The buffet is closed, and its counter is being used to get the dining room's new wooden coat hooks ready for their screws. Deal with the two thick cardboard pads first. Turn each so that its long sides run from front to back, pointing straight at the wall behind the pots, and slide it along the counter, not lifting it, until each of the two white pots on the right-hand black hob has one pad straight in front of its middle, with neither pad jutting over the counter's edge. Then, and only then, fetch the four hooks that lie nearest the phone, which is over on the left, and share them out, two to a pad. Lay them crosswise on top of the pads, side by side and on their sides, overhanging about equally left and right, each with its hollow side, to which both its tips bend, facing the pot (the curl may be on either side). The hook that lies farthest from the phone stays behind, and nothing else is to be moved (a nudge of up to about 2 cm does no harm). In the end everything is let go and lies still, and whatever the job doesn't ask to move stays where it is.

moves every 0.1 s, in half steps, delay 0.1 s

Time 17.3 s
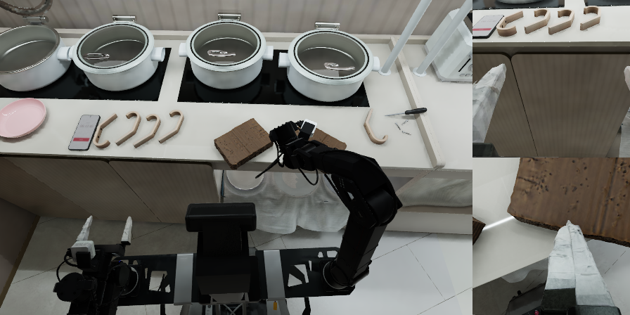C560 R551688370531572561589501454000 L411677307497504600600505502099

R433492508491508504500
R468494501496504501500
R487496502
hold
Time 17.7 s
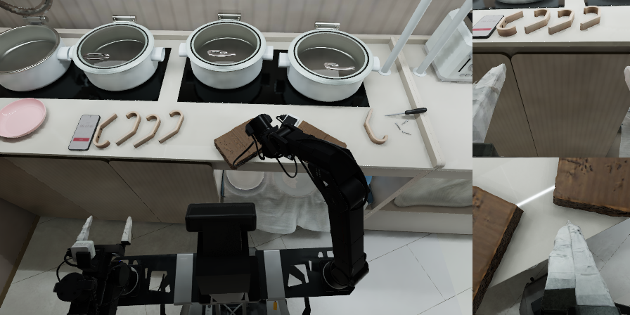C560 R540688372533577555586501449000 L411677307497504600600505502099

hold
hold
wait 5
R505516505
R507530510
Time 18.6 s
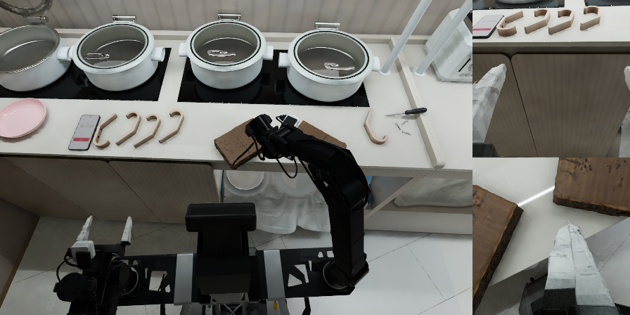C560 R540688372532576556586501449000 L411677307497504600600505502099

R514550510
R516564511
R518562511
R517552513
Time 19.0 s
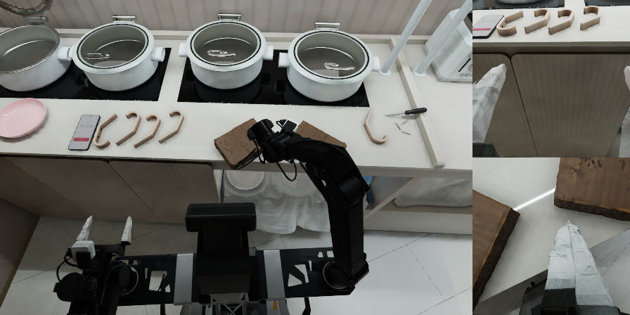C560 R541696374532576557586502449000 L411677307497504600600505502099

R520528524
R522510531
R525502544
R524500555
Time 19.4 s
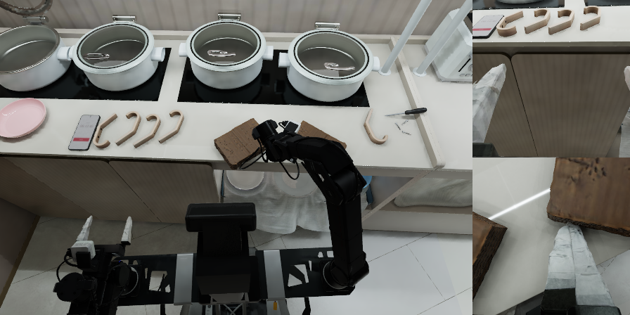C560 R545701378533577555586500450000 L411677307497504600600505502099

R529502558
R534502557
R538502555
R541502551
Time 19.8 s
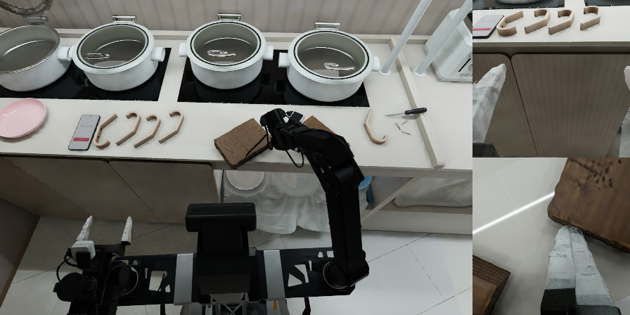C560 R550701389532577556587500450000 L411677307497504600600505502099

R546502549
R547502547
R549500545
R551502541
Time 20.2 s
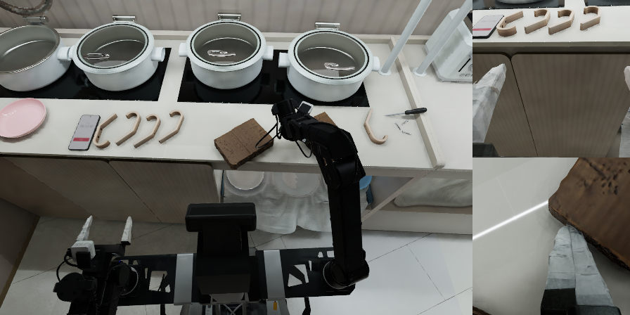C560 R557701397532577556587500450000 L411677307497504600600505502099

R554502538
R557502535
R552502529
R547500526
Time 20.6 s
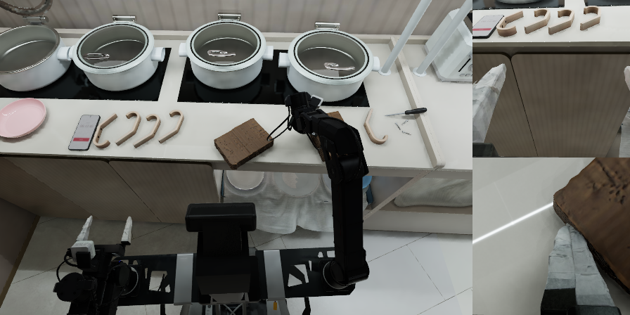C560 R567701404532577556586500450000 L411677307497504600600505502099

R515490513
R489480503
R484446491500498500500
R487416486
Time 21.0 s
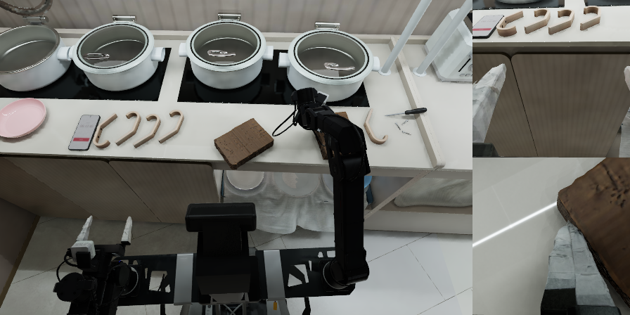C560 R570699406533577555586499449000 L411677307497504600600505502099

R521424450504484501540
R546452418504472501540
R573488383498472499540
R578504379498472501540
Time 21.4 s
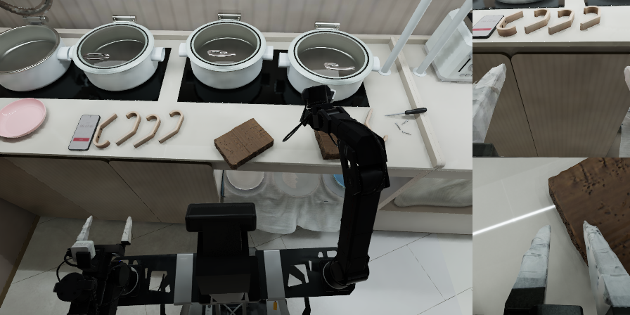C560 R573686395524576561593501463037 L411677307497504600600505502099

R572508377498472501540
R574506380498472499525
R566504392500476500509
R561504403500480500500
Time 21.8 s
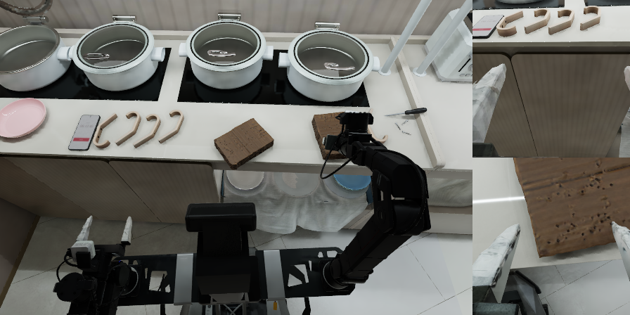C560 R586687373509576564599500486083 L411677307497504600600505502099

R545502430500486500500
R535502450500492500500
R520502474
R509502490
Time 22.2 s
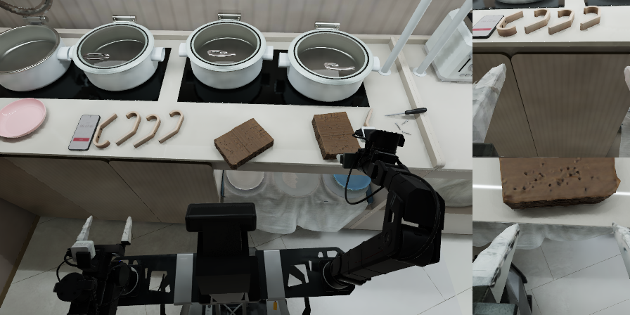C560 R593687360502576565600499497084 L411677307497504600600505502099

hold
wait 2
R502516507
R506532516
R505554520
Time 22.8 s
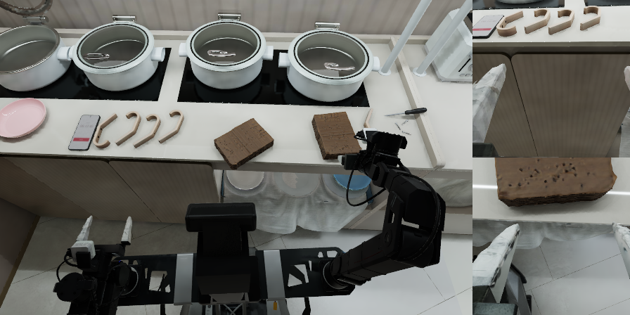C560 R594688360503576565600499497084 L411677307497504600600505502099

R505568518
R501560517
R497548518
R491524531
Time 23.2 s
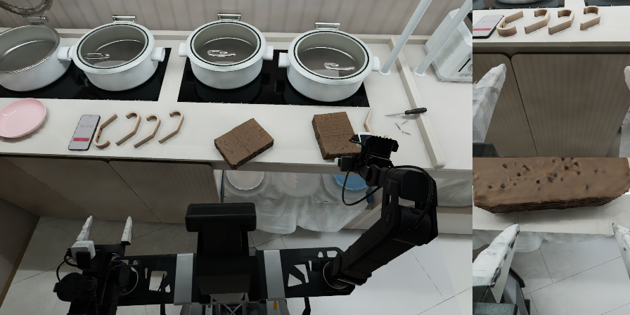C560 R595699364502576565600500497084 L411677307497504600600505502099

R486510542
R479502552
R475500559
R482500557
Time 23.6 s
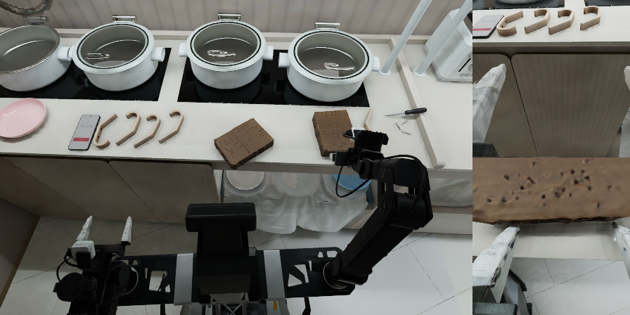C560 R592701372503577564600500496084 L411677307497504600600505502099

R491500552
R498488516
R498476487
R493438479502498501500
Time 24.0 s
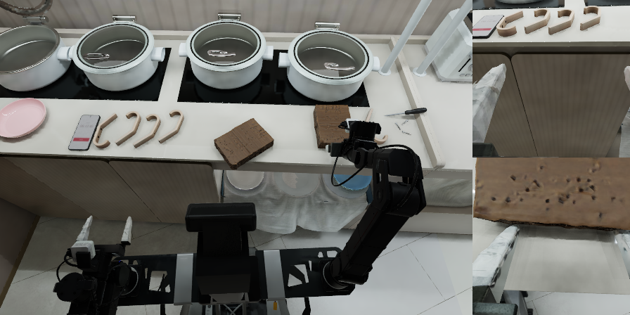C560 R591700378502577564600500497084 L411677307497504600600505502099

R490412483
R443424494510480503460
R394452499516464502460
R365490493512456503460
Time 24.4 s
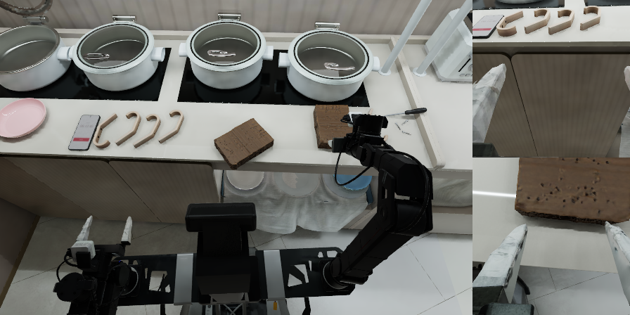C560 R584687376496574567600501505061 L411677307497504600600505502099

R363504490510454503460
R363504492510454503462
R365502493510456503478
R375502493510458503500
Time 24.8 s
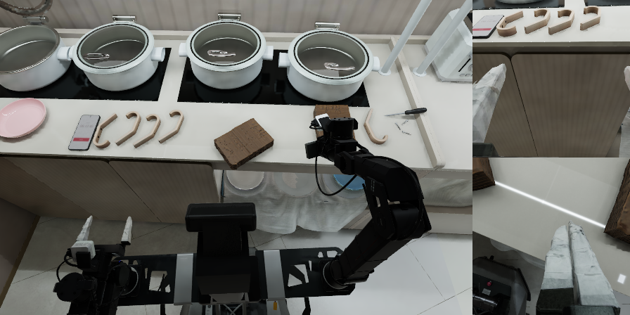C560 R557686374474569568594501535002 L411677307497504600600505502099

R388506493510462503500
R416504495506474502500
R438504497504480501500
R469502499502490501500
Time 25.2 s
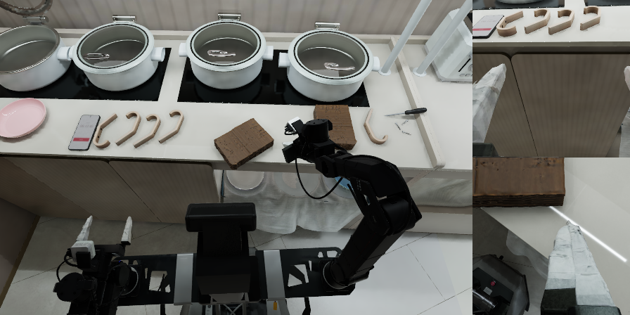C560 R538687373458565563583500555000 L411677307497504600600505502099

R489500501
hold
hold
hold
R490514512 L501486513498500499460
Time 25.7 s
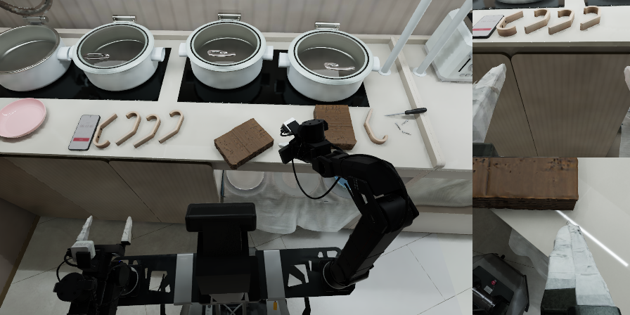C560 R535687373456565562582500557000 L411677307497504600600505502099

R480528519 L499470525496500499460
R476552518 L499456556488500499460
R479562517 L498442579484500499467
R483556516 L497456612473500499479
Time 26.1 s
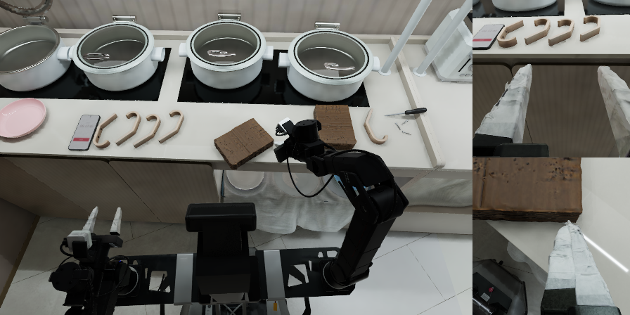C560 R532692377456563564582499558000 L411669313498505600600505502048

R485548516 L496472632469500499492
R483524530 L501506648467502499500
R482508541 L508530660465504498500
R480498555 L518560661463508498500
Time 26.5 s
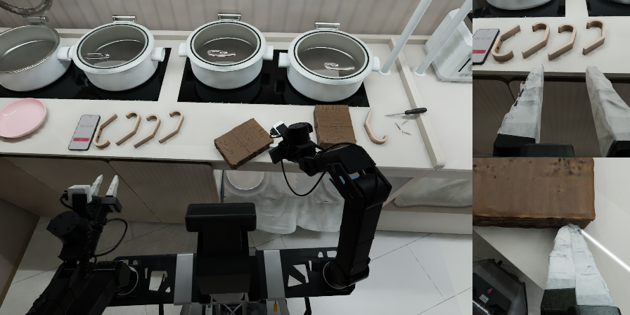C560 R529700381456565562582500558000 L411662334498518598600504501034

R481498561 L527576660465508498500
R476500562 L538584652465510498500
R471502558 L544586644465510498500
R465500557 L552576631469510499500
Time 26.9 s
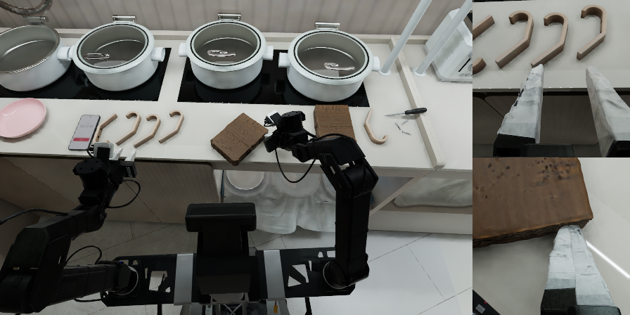C560 R525700392456565562582500558000 L416672362504536593600503495034

R460500553 L556568624471510500500
R453500549 L567556621473512501500
R449500546 L572546620473512501500
R446500543 L575532609475510501500
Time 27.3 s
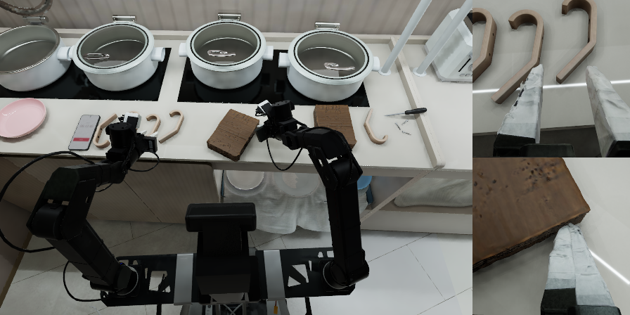C560 R517700402456565563582500557000 L427682386511553584599501487034

R445500540 L573524600479510502500
R442500535 L560516575485508502500
R439500532 L543514554489506501500
R443500525 L521512527494502500500
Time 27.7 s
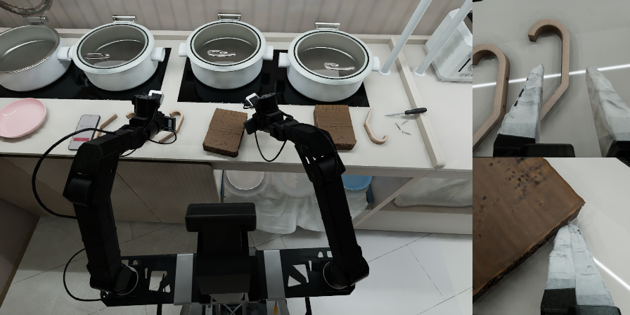C560 R507700410456565563582500557000 L440685403515563576598500481034

R450500521 L509508511
R483490510 L504504501
R512480501 L502504501
R521446491501498502500
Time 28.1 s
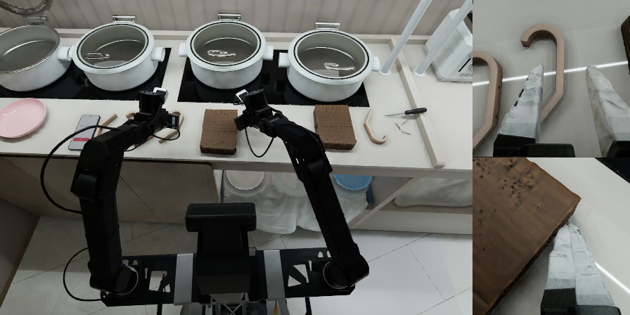C560 R500699413456564562581500558000 L441686405515564575598500480034

R520418487
R520418452505478504534
R519428420508458509534
R530454401506452508524
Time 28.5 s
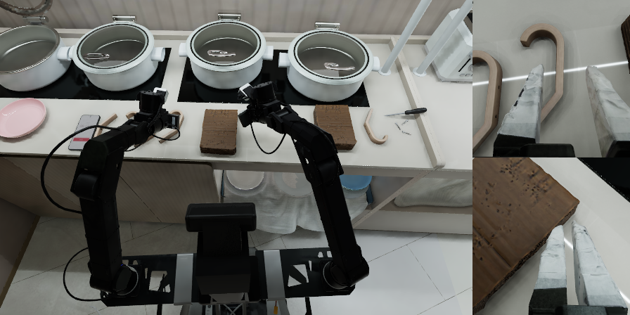C560 R503685406446562558573500568019 L441686405515565575598500480034

R532472397504450507506
R527482404502456507500
R526482416503462505500
R519484439503472505500
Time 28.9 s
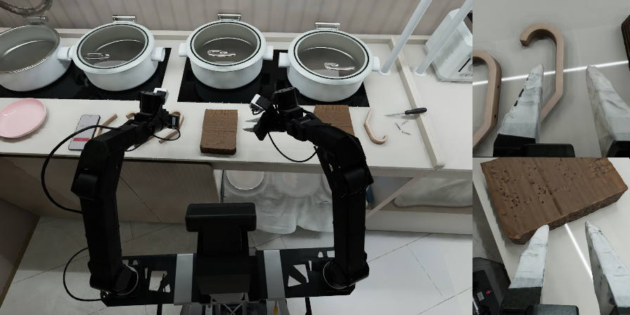C560 R507679386426556537545500589034 L441687405515565575598500480034

R514488458501482502500
R508496479500492500500
R504502493
R504502499
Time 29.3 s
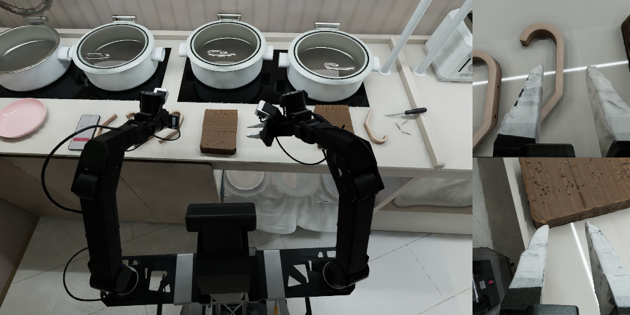C560 R509677379421554529534499594034 L441687405515565575598500480034

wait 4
L501518504
L501534511
L502560515498502499500
L500578515
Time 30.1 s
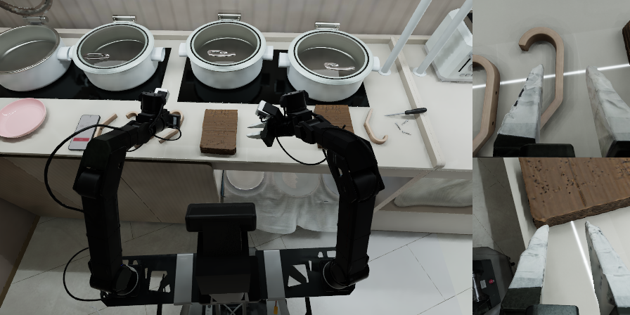C560 R509677379421555529534500594034 L442689407516563576598500480034

L499574510
L498564506
L499546504
L499540502
